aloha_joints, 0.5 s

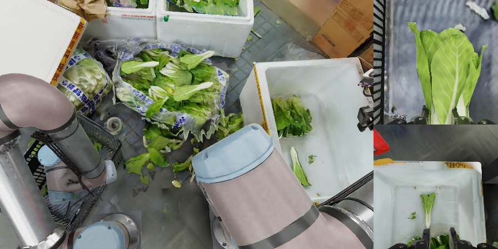R joints 25 -96 102 -91 -100 -65, 253 -548 597, -19 0 -98, -2 100 0, 27. L joints 102 -37 146 -199 -90 45, 279 395 100, 1 0 -100, 53 85 0, 28. Camera 72 3 1272, 31 -7 -95, -8 -100 5
[1.781, -0.643, 2.547, -3.477, -1.563, 0.782, 0.32, 0.429, -1.684, 1.777, -1.580, -1.752, -1.140, 0.30]

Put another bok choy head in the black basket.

[1.781, -0.632, 2.550, -3.486, -1.563, 0.782, 0.31, 0.429, -1.684, 1.777, -1.580, -1.752, -1.140, 0.31]
